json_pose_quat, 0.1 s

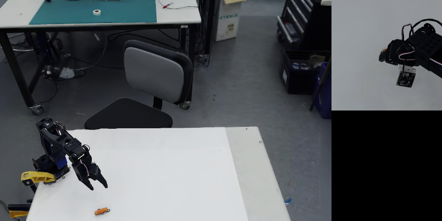R 226 28 66, 25 0 -97, -71 -68 -18, 43. Camera 807 -232 949, -51 54 -67, 73 69 -1
{"arm": {"position": [0.226, 0.028, 0.066], "rotation": [0.050, -0.909, 0.397, -0.114], "gripper": 0.043}}

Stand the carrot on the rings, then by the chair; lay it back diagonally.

{"arm": {"position": [0.245, 0.014, 0.061], "rotation": [0.030, -0.926, 0.363, -0.101], "gripper": 0.038}}
